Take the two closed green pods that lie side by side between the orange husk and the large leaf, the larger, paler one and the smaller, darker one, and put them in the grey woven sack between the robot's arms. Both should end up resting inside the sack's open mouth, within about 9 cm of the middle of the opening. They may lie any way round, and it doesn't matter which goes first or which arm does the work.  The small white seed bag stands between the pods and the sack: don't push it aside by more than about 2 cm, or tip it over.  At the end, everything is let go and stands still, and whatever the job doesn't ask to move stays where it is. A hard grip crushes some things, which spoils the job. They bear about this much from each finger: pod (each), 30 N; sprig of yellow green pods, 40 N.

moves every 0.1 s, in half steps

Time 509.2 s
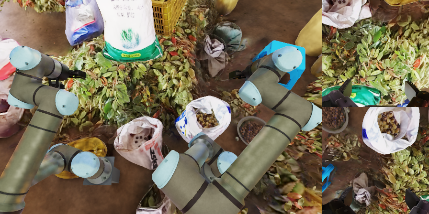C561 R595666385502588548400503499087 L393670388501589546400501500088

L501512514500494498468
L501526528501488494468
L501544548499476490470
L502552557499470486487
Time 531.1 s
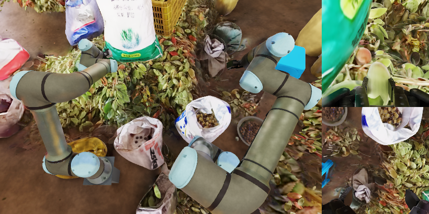C561 R595666400502588548400503499087 L406748474524593528531520407035

L532492427500508502500
L542492406500510500500
L557490379498516502500
L562492372498518502500
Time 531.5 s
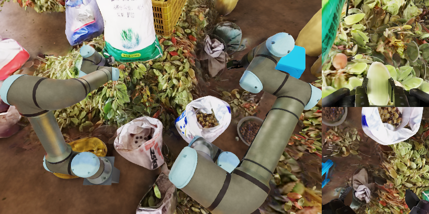C561 R595666400502588548400503499087 L414747456525593526523520405035

L570492365498522502500
L572496367498522502500
L578498369498524504500
L580502372498526504500
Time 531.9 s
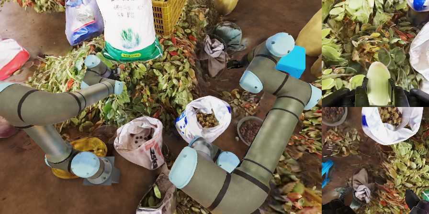C561 R595666400502588548400503499087 L428746431527594520509518402035

L585504374498528504500
L587506376496528502500
L593508379496528504500
L595512381496528504500
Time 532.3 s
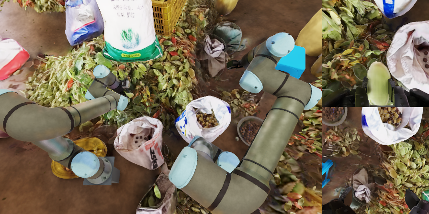C561 R595666400502588548400503499087 L444748408528595513491516402035

L597514381496530504500
L597516383496530504500
L597516383498532504500
L595518381498532504500
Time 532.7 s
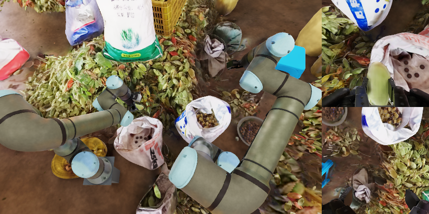C561 R595666400502588548400503499087 L462750387527596506471514405035

L591518379496532504500
L587518376496532504500
L580520372496532504500
L574522369496532504500
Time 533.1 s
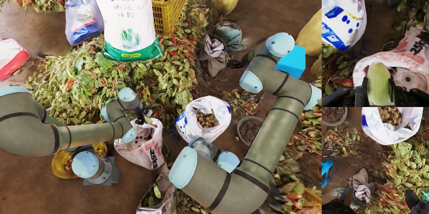C561 R595666400502588548400503499087 L478754364526597497452510413035

L564522364496530504500
L559524361496530504500
L547526358498530504500
L539528357498530504500
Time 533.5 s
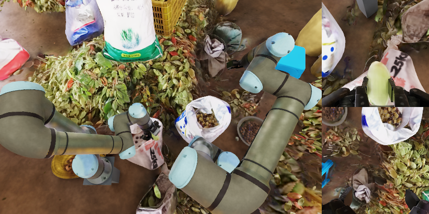C561 R595666400502588548400503499087 L488758338522597491436507423035

L523530354498528504500
L511532350496526504500
L493534351496526504500
L481534353496524504500
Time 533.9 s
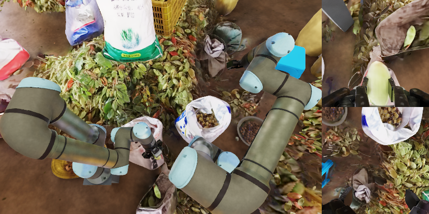C561 R595666400502588548400503499087 L490764311518597485424504435035

L471534354498524502500
L469534356498522502500
L466540358498520502500
L468546360498518504500
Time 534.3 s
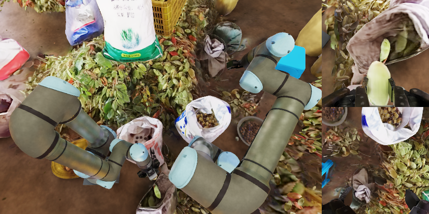C561 R595666400502588548400503499087 L485770287515597481416503445035

L473560377498514504500
L479566393500510502500
L486580420
L493586433
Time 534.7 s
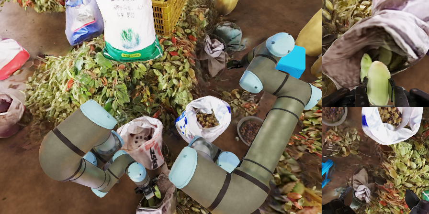C561 R595666400502588548400503499087 L481783265513597479413501451035

L497598451
L500602458
L503594468
L503582472
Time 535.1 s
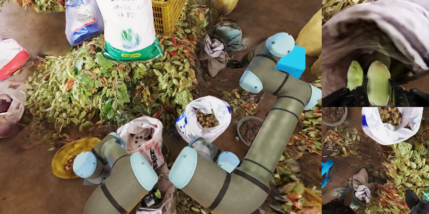C561 R595666400502588548400503499087 L481800257513597480413501451035

L504562480
L503550486
L505538492
L503534494
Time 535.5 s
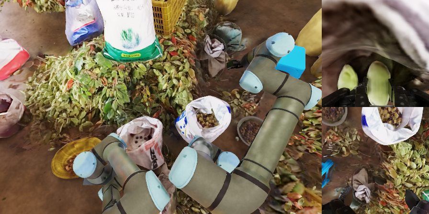C561 R595666400502588548400503499087 L482809255513597480413501451035

L502520496
L500510498
hold
hold
L500500500500500500509
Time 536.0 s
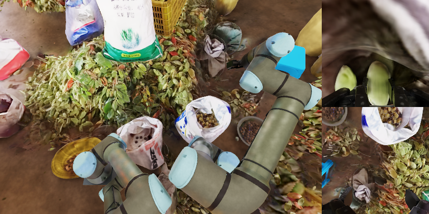C561 R595666400502588548400503499087 L482811255513597480413501451035

L500500500500500500509
L500500500500500500508
L500498500
L498478504
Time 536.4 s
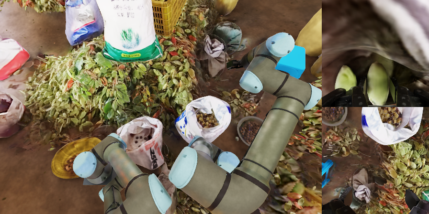C561 R595666400502588548400503499087 L482810255513597480413501451044

L495460510
L492422521
L491402531
L494382538
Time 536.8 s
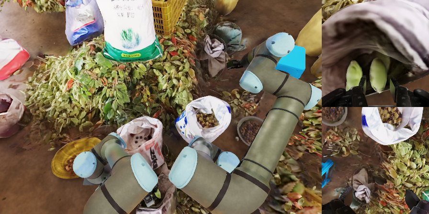C561 R595666400502588548400503499087 L481796259513597480413501451044

L496382542
L498396538
L496412534
L496442522
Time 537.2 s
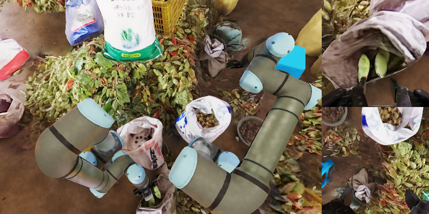C561 R595666400502588548400503499087 L480779265513597480413501451044

L499456514
L499480506
L502490504
hold
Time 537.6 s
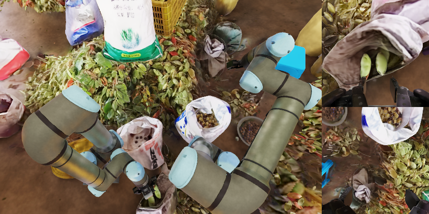C561 R595666400502588548400503499087 L480775267513597480413501451044

hold
hold
hold
hold
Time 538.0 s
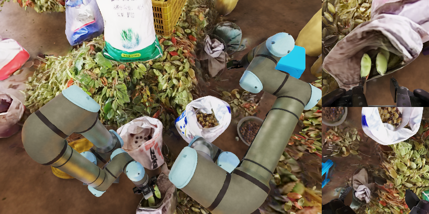C561 R595666400502588548400503499087 L480775267513597480413501451044

hold
hold
hold
hold
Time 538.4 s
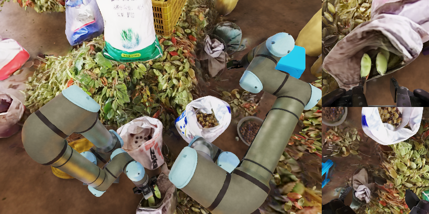C561 R595666400502588548400503499087 L480775267513597480413501451044

hold
hold
hold
hold
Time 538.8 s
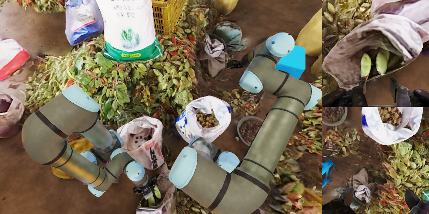C561 R595666400502588548400503499087 L480775267513597480413501451044

done
